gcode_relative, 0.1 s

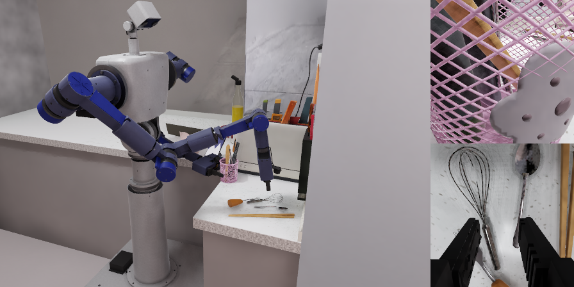R 565 -28 90, 16 9 -98, 26 -96 -5, 23. L 344 145 37, 94 -34 -8, -34 -94 1, 81. Camera 756 -1148 670, -32 88 -34, 94 34 0

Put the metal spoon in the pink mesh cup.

T1 G91 G1 X6.3 Y-2.5 Z-7.0 A-0.3 B0.3 C-0.9 S22.8
T2 G91 G1 X0.0 Y0.0 Z0.0 A0.0 B0.0 C0.0 S74.1
